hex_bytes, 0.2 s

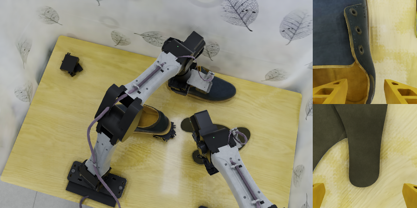R 176 970 125, 14 99 4, 39 -2 -92, 84. L 106 960 362, 24 97 -4, -38 5 -93, 39. Camera 1051, 0 96 29, 100 0 0

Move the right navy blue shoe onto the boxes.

8008008008008008001B98037FB858800800800970
